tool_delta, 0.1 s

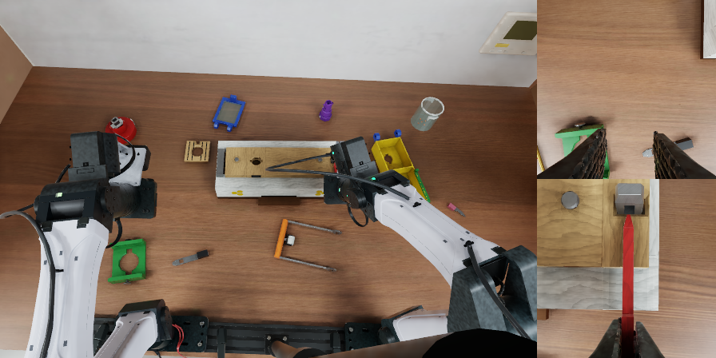R 184 737 353, -1 88 47, 100 0 2, 6. L -235 632 277, 1 90 43, 100 0 -1, 27. Camera 836, 2 89 45, 100 -2 0

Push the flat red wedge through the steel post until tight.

R503498500500500500494 L500500500500500500501
